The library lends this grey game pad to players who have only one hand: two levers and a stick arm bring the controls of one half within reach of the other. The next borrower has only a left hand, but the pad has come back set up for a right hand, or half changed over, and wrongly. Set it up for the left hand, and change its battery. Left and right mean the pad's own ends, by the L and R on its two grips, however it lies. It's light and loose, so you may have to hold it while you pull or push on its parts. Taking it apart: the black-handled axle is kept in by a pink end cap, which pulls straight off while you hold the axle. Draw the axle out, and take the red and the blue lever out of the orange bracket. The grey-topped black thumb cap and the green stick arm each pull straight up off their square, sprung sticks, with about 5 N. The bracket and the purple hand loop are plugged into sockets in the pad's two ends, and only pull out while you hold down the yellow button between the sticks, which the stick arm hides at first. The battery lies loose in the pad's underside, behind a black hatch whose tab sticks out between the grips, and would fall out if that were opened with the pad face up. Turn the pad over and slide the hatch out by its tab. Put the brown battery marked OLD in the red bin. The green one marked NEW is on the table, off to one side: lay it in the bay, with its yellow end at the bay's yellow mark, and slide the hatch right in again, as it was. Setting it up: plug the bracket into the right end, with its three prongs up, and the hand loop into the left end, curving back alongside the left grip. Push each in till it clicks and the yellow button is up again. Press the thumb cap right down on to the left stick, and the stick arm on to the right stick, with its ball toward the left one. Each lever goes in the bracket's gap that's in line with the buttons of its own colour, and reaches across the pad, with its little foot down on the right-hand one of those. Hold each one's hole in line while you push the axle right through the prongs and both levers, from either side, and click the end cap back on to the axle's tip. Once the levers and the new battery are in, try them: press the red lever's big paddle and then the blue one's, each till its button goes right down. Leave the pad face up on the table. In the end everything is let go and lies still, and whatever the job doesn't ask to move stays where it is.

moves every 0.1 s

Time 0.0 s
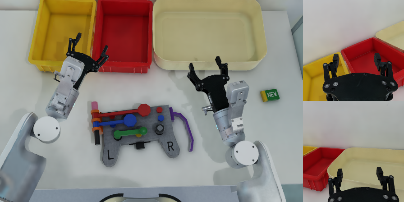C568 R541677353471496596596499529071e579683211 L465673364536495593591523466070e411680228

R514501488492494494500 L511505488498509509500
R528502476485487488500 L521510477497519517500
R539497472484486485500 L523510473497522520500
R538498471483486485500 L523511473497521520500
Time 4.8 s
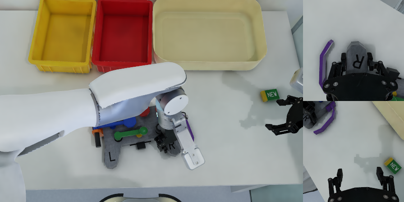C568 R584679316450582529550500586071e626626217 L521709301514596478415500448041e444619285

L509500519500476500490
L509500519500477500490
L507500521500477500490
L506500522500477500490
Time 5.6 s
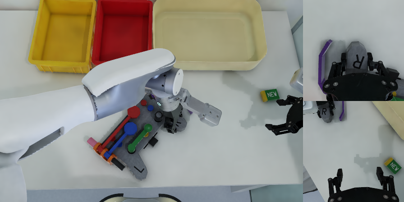C568 R584679316450582529550500586071e626626217 L524709317524597491465500406041e443623285

L495500521500476500490
L493500520500477499490
L491500518500477499490
L490500516500477500490
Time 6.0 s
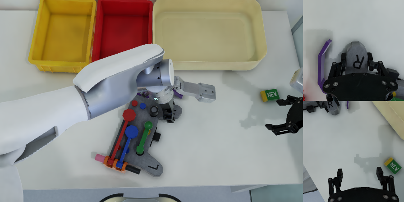C568 R584679316450582529550500586071e626626217 L520709327526597501504500400041e439628284

L488500513500477500490
L487500512500477499490
L485500511499477499490
L484500510499477499490
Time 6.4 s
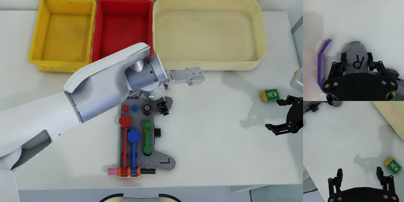C568 R584679316450582529550500586071e626626217 L514709333524597510539500408041e434634282

L483500509500478498490
L477500510500478500490
L474500509500477501490
L475500508500477501490
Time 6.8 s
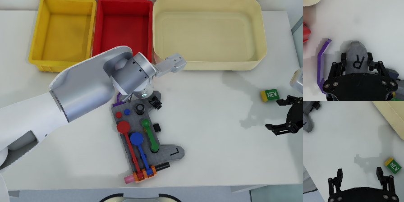C568 R584679316450582529550500586071e626626217 L506710336520597516564499423041e429634281

L477500506500477500490e486505496
L478500505500477500490e486495498
L475500503500478501490
L475500502500478501490
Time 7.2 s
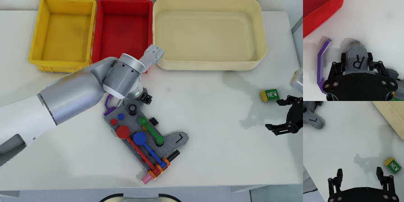C568 R584679316450582529550500586071e626626217 L495710338512597522589499454041e422635279

L475500501500477500490
L476500500501477500490
L479500499501480500490
L483500498500483500490
